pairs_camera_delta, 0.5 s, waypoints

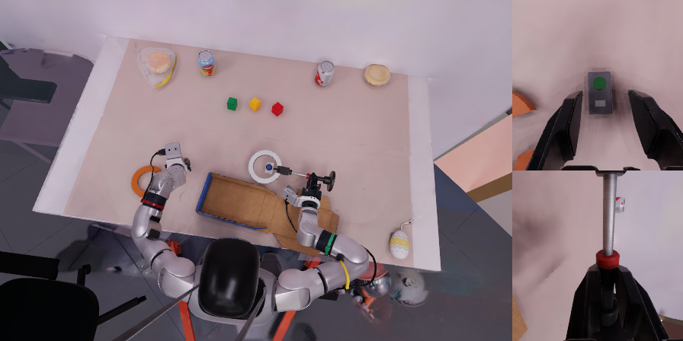R 188 21 1016, 19 -79 59, 6 -59 -81, 13. L -277 -31 1114, -15 -30 94, 98 -20 9, 44. Camera 1057, 2 -36 -93

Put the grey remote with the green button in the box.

R: position x=+0 y=+0 z=+0 rotation rx=+0.0 ry=+0.0 rz=+0.0 grip=-13 | L: position x=-4 y=+2 z=+11 rotation rx=+0.1 ry=+0.0 rz=-0.6 grip=+1
